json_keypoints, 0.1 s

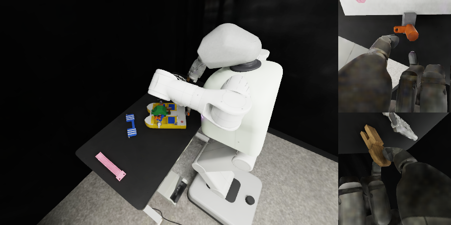R 506 -540 59, 49 -10 -87, 21 98 0, 13, tips -41 -85 194, -41 -105 194, -24 -79 96, -4 -83 91, 16 -88 80. L 260 -97 102, 26 -8 -96, -23 -97 2, 32, tips -45 74 198, -44 114 197, -25 76 100, -5 79 94, 14 83 85. Camera -22 656 935, 36 -57 -74, -84 -54 0
{"right": {"points": [447.1, -527.7, 163.4, 502.3, -556.5, 59.5, 509.2, -524.0, 59.4], "thumb": [-41.4, -84.6, 193.7], "index": [-40.7, -104.8, 194.3], "middle": [-23.9, -78.6, 96.1], "ring": [-4.4, -82.7, 90.5], "little": [16.4, -88.1, 79.7]}, "left": {"points": [228.7, -86.8, 217.1, 254.5, -122.1, 102.3, 266.3, -71.2, 101.2], "thumb": [-45.3, 73.7, 197.5], "index": [-44.2, 113.8, 197.1], "middle": [-24.9, 76.5, 99.5], "ring": [-4.7, 78.7, 94.2], "little": [14.1, 82.5, 84.6]}}

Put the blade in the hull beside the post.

{"right": {"points": [447.0, -528.2, 162.5, 503.7, -550.0, 58.5, 507.7, -530.4, 58.5], "thumb": [-38.1, -89.6, 190.6], "index": [-39.1, -99.8, 191.9], "ring": [-4.3, -82.5, 90.7], "little": [16.3, -88.2, 79.6]}, "left": {"points": [228.6, -86.7, 216.9, 254.1, -123.2, 102.2, 266.5, -70.1, 101.1], "thumb": [-45.1, 74.0, 197.4], "index": [-44.0, 113.2, 196.9], "ring": [-4.8, 78.7, 94.1]}}
